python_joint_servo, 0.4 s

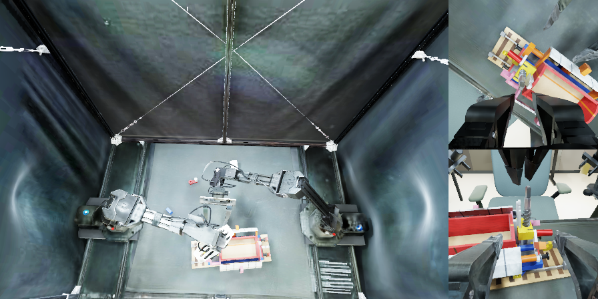R joints -20 42 -16 76 101 -121, -44 28 181, -99 5 -13, 4 100 3, 61. L joints -16 21 -26 -1 94 -148, -139 27 224, -2 1 -100, 66 -75 -2, 22. Camera -229 15 1235, 45 -1 -89, 2 -100 2
right.servo_j([-0.350, 0.727, -0.278, 1.325, 1.765, -2.106])
right.gripper.move(0.061)
left.servo_j([-0.280, 0.362, -0.458, -0.025, 1.648, -2.590])
left.gripper.move(0.022)

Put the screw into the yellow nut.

left.servo_j([-0.295, 0.288, -0.319, 0.001, 1.549, -2.538])
left.gripper.move(0.024)
